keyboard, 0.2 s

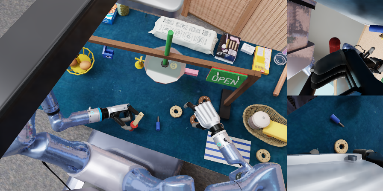R 203 963 260, -52 85 10, -40 -35 85, 72, tips -23 61 137, -29 151 136, -29 83 76, -47 87 73, -63 88 64. L -44 983 222, 69 -7 -72, 71 26 66, 18, tips 32 88 132, 37 126 130, 36 85 76, 53 87 71, 70 91 66. Camera 1083, 0 94 35, 100 0 0

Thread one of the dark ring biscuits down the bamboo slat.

R> d16 f19 w4 k7 e4 j1 z8 L> x18
